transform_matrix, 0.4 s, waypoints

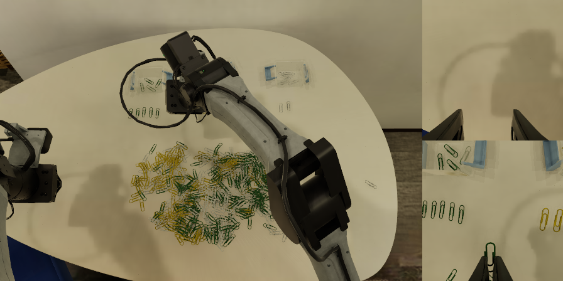R 469 95 94, 37 30 -88, 14 -95 -26, 7. L 265 349 129, 33 -1 -94, 0 -100 0, 40. Camera 3 -5 853, 44 4 -90, 2 -100 -4
right matrix: 0.916 0.144 0.375 0.469 0.028 -0.955 0.297 0.095 0.400 -0.261 -0.878 0.094; gripper: 0.007
left matrix: 0.944 -0.003 0.330 0.265 -0.002 -1.000 -0.005 0.349 0.330 0.005 -0.944 0.129; gripper: 0.040

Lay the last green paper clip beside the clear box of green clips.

right matrix: 0.906 0.143 0.399 0.483 0.012 -0.950 0.313 0.142 0.424 -0.279 -0.862 0.063; gripper: 0.006
left matrix: 0.944 -0.002 0.330 0.265 -0.001 -1.000 -0.005 0.349 0.330 0.004 -0.944 0.129
